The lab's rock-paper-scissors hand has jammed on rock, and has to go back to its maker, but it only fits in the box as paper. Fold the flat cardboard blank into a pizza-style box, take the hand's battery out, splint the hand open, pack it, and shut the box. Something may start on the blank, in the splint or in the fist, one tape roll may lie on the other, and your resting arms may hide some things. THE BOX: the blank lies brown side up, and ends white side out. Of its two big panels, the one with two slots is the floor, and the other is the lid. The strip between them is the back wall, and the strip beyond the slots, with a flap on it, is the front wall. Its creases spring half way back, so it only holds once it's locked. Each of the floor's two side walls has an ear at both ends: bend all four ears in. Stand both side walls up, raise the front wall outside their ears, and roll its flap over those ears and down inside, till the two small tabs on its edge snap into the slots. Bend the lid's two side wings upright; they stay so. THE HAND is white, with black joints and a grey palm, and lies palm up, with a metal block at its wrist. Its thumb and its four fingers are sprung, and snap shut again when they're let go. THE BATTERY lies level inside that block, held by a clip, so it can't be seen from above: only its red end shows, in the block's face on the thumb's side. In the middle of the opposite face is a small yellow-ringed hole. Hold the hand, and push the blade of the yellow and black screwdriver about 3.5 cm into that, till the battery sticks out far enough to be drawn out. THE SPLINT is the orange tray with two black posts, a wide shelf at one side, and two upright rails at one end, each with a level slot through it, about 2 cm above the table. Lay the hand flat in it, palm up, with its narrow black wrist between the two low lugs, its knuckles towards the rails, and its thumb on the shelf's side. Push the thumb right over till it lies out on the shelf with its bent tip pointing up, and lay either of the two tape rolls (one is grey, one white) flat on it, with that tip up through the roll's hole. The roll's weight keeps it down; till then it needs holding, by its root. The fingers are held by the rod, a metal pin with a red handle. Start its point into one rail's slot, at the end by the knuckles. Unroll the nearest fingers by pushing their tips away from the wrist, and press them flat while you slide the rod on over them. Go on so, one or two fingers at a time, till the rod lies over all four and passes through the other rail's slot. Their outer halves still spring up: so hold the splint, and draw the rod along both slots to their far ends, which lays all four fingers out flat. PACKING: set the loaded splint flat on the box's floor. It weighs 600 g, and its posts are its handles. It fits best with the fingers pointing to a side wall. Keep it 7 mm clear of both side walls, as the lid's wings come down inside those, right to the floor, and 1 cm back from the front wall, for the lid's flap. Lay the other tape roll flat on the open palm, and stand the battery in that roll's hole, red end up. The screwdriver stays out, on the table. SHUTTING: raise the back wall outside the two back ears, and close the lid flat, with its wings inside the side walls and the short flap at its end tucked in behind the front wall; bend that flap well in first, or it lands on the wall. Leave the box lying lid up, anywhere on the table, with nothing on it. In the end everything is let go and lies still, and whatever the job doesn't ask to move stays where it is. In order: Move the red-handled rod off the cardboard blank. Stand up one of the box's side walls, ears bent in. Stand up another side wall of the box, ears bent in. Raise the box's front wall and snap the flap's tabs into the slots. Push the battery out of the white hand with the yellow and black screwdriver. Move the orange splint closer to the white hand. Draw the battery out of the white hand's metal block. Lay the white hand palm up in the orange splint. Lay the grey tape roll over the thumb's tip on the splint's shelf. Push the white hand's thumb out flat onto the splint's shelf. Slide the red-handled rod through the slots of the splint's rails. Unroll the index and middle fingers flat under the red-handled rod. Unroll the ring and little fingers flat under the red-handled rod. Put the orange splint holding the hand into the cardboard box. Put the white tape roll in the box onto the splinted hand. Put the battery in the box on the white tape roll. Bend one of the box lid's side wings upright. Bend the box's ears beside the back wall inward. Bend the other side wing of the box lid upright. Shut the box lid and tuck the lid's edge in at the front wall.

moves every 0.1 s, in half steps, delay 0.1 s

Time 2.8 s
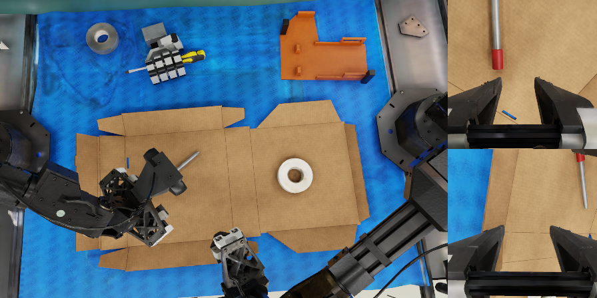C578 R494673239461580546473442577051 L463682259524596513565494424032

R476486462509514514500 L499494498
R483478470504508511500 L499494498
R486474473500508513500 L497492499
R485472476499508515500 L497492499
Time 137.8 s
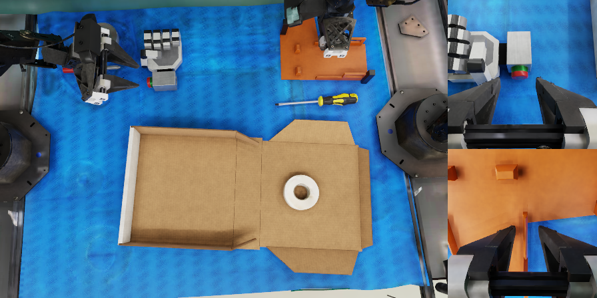C578 R556693358499600502500498600025 L450680328578562499501497400036

R509508495
R507506495
R507506495
R507506495499500496475
R507506495499500496475
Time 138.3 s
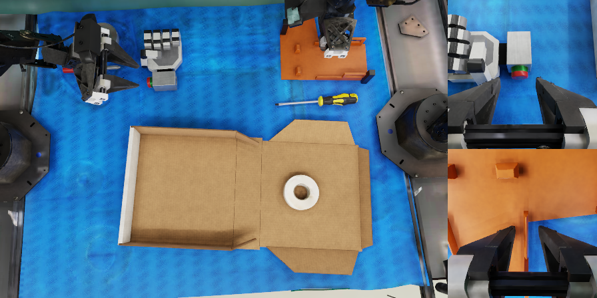C578 R556693358500600502500498600019 L450680328578562499501497400036

R504506499499498498488
R503506497
R503506497
R503506497
R503506497
R503506497
R503506497
R503506497
R503506497
R504506499
R503506497
R503506497
R503506497
R503506497
R503506497
R503506497
R503506497
R503506497
R503492497
R501476497
R501464497
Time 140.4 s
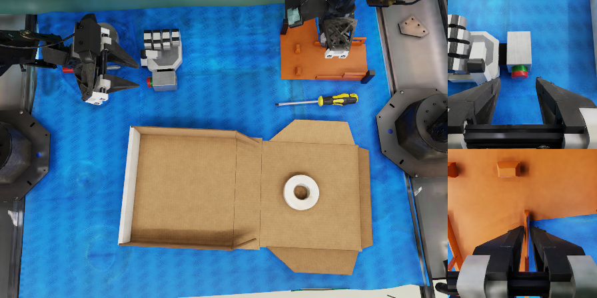C578 R557693357500600501499499600005 L450680328578562499501497400036

R496454501
R482454504503490501496
R473460501503482501496
R456472496503470503496
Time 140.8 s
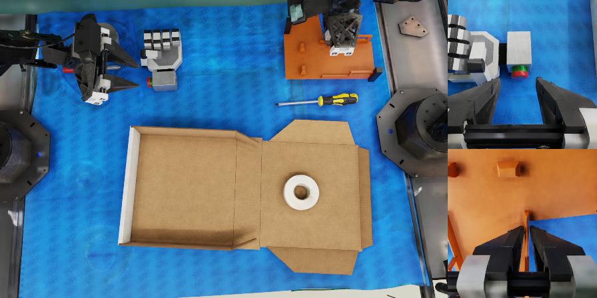C578 R558688356503600499497501600005 L450680328578562499501497400036

R444480490501460504496
R438486486501454502496
R437492484498454501496
R437492484498454501496
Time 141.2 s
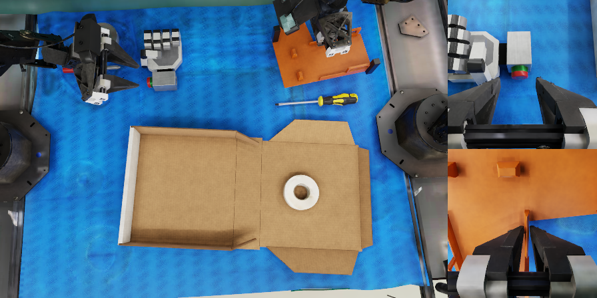C578 R550686353503600499474501597005 L450680328578562499501497400036

R437494484499456503496
R437494484501456502496
R436492482501456502496
R436492482499456503496
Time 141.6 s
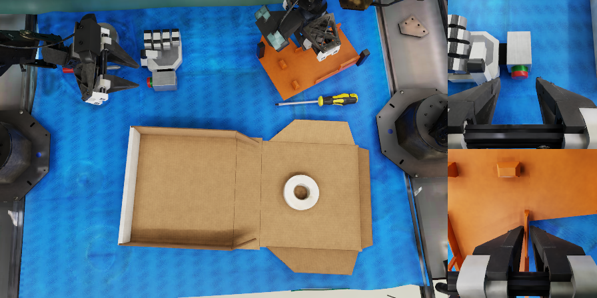C578 R541686349503600499449503586005 L450680328578562499501497400036

R436492482499456503496
R438494482499458503496
R436492480499458503496
R435492479501458504496
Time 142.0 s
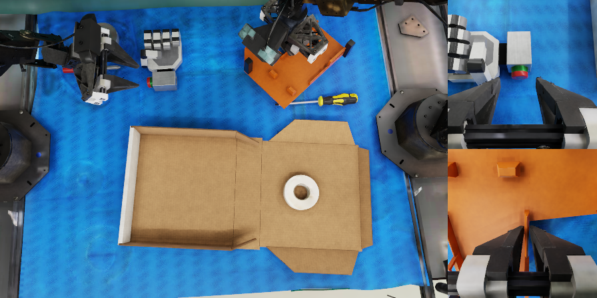C578 R532686345504600498428504570005 L450680328578562499501497400036

R436490480501458504496
R436492480499458504496
R436490480499460504496
R436490480499462504496
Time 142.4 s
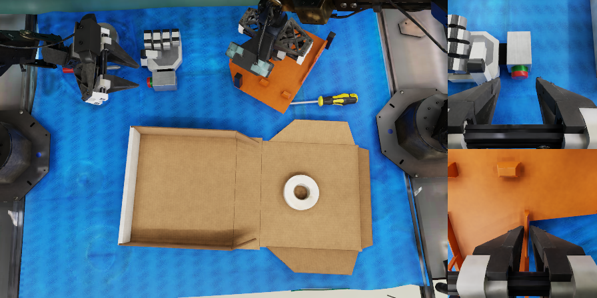C578 R523686341504600498413504549005 L450680328578562499501497400036

R437490478499460504496
R436490476501460504496
R437488478502462506496
R437488478500462506496
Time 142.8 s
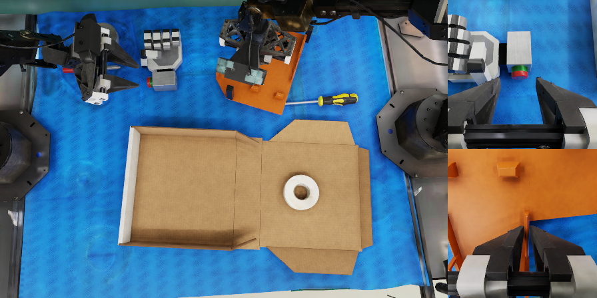C578 R515687337504600498404504527005 L450680328578562499501497400036

R437488478500460506496
R439488479500464506496
R444486480502470506496
R453486481502476506496
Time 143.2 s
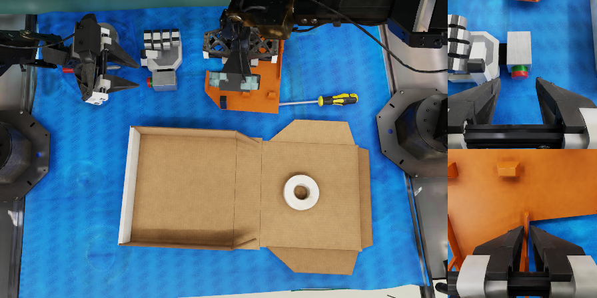C578 R507687334502600499400503505005 L450680328578562499501497400036

R467486486501484504496
R476490492501490504496
R481498494501494504496
R480500492502494506496
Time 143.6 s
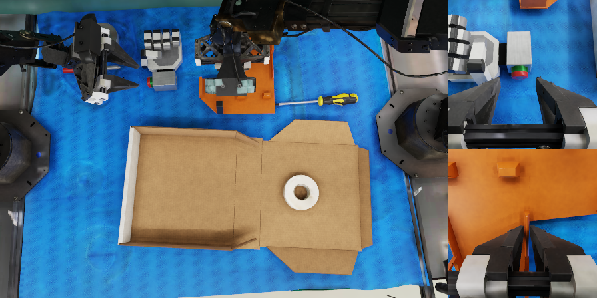C578 R504688332503600499400503497005 L450680328578562499501497400036

R480500492502492506496
R482500492501492504496
R482502492501494504496
R482496492502494506496
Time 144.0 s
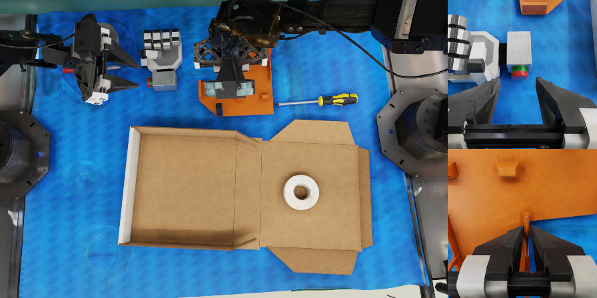C578 R503691332502600499400502495005 L450680328578562499501497400036

R482488492502496506496
R487486492
R487486494
R487486494
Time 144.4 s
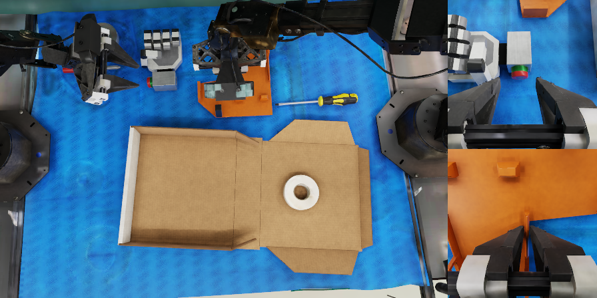C578 R502692332502600499400502494005 L450680328578562499501497400036

R487486494
R487486494
R487484494
R487484494
R487484494
R487484494
R487484494
R490486495
R490486497
R494488500
R496488501
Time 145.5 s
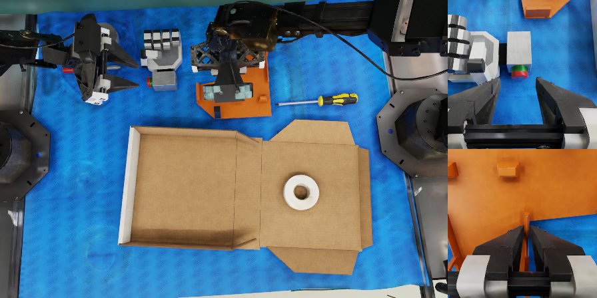C578 R501691331501600499400501493005 L450680328578562499501497400036

R496490501
R496490501
R496490501
R496490501
R496490501
R496490501
R498490501
R498492501
R498494501
hold
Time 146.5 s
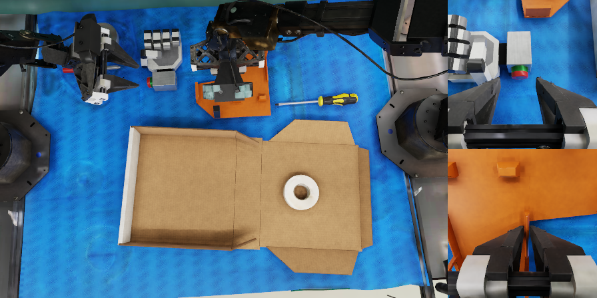C578 R501690331500600499400500493005 L450680328578562499501497400036

hold
R498504501
R495508504501500502496
R494512506
R495518504
R499522503
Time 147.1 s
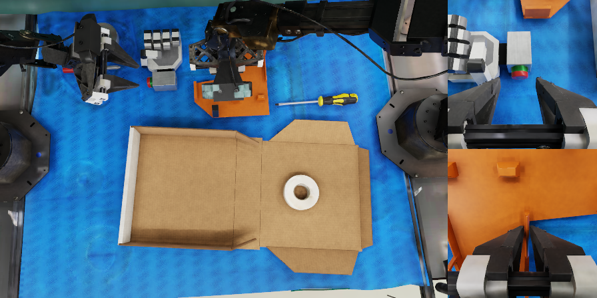C578 R500690332499600500400499493005 L450680328578562499501497400036

R503522501
R504520501
R506518500
R506518500
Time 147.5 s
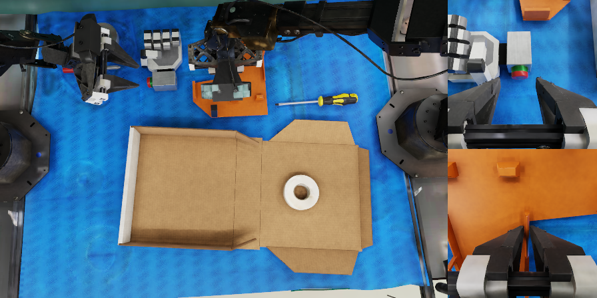C578 R499691332498600500400498493005 L450680328578562499501497400036

R507518502
R506518500
R506518500
R504514501
R504512501
R504512501
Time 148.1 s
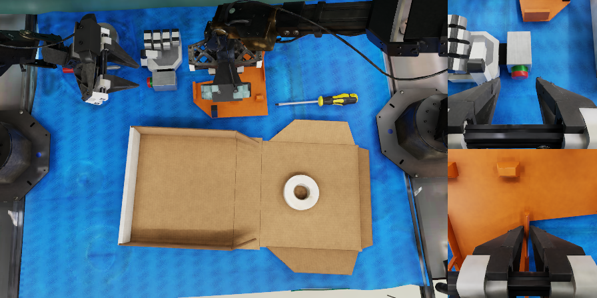C578 R500691332499600500400499493005 L450680328578562499501497400036

R504512501
R504512501
R504510501
R504508501
R504508501
R504506501
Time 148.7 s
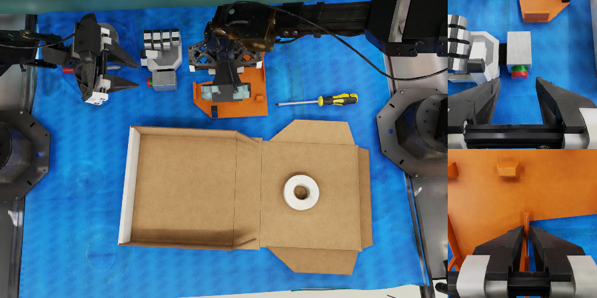C578 R500692332499600500400499493005 L450680328578562499501497400036

R503506501
hold
hold
hold
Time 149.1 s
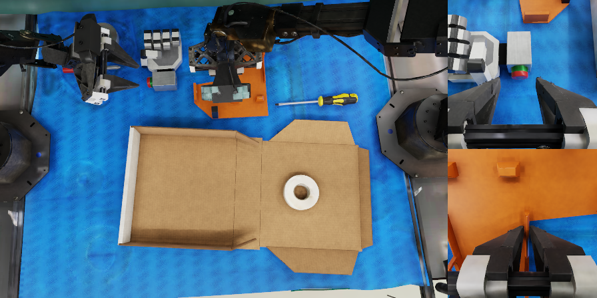C578 R500693332500600500400500493005 L450680328578562499501497400036

hold
R502500499501500502518
R502500499501500502518
R502500499500500500513
hold
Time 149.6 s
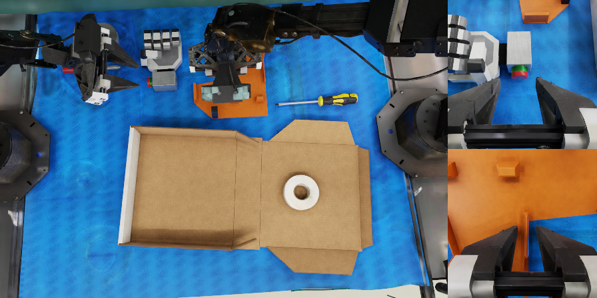C578 R500693332499600500400499492020 L450680328578562499501497400036

hold
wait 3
R500466500
R501436502
R494414500499502504500
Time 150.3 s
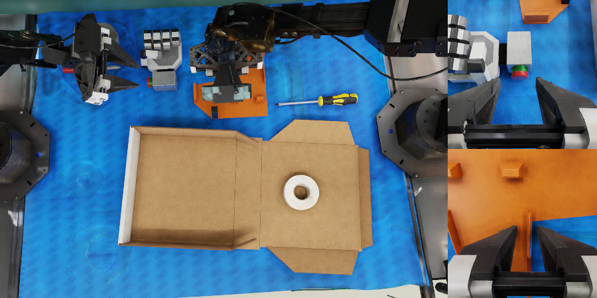C578 R501692331501600499400501492021 L450680328578562499501497400036

R488410502501506508500
R482424502500514511525
R477436500500520513525
R470456498500530517514
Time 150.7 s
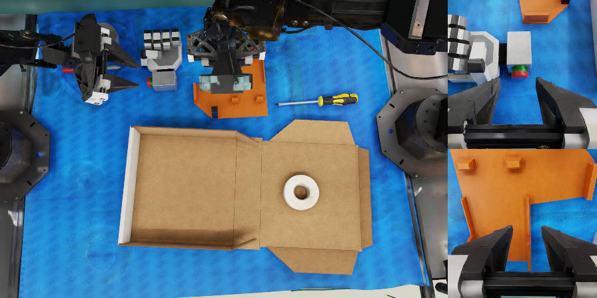C578 R500680331499600499400499497037 L450680328578562499501497400036

R466468499499536520500
R461478497497540520500
R459480498495542521500
R456480496494542524500
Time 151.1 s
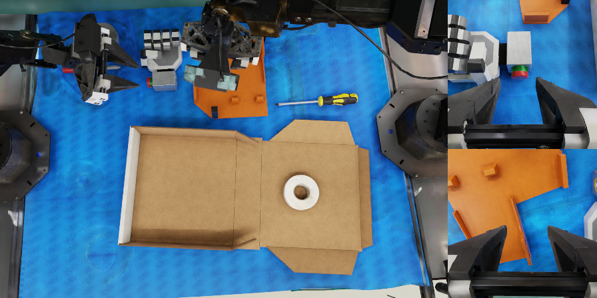C578 R495677331490600499402491519045 L450680328578562499501497400036

R456480496494542524500
R459480498493542522500
R461480497490542520500
R460482495490542520500
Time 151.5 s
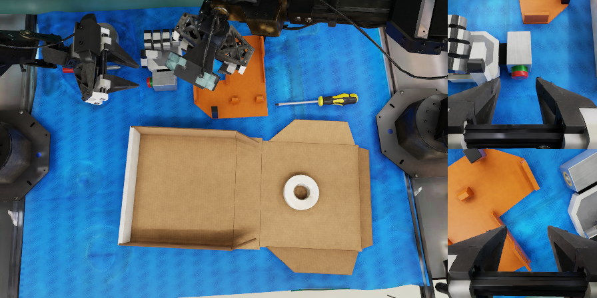C578 R488675331480598499412482544045 L450680328578562499501497400036

R460484495490542520500
R459484493488542519500
R460486495488542519500
R461488493485542518500
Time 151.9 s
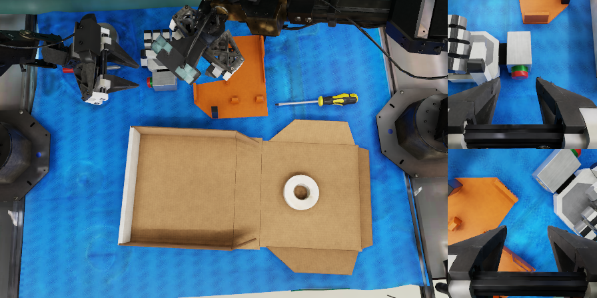C578 R481674332470595499429478566045 L450680328578562499501497400036

R459488493485540518500
R459490491483540519500
R459492491483540517500
R460496489483540517500
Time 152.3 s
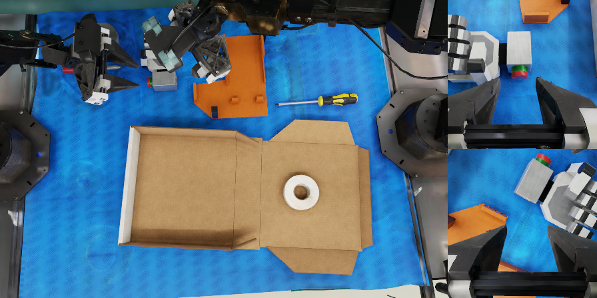C578 R476671333460592499450479584045 L450680328578562499501497400036

R460496489483538517500
R457496488481538517500
R459498487478538516500
R460500489478538514500
